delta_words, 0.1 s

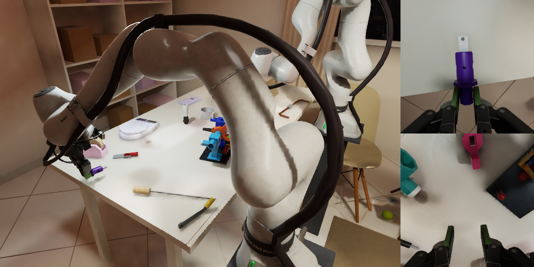R 225 541 1159, -11 98 17, -92 -3 -40, 38. L -434 589 772, 10 99 12, 75 1 -66, 18. Camera 642, 0 48 88, 100 1 0

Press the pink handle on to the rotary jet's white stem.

R right 7 down 16 near 32 tipaway 2 ccw 3 close 1 L right 0 tipaway 0 close 18
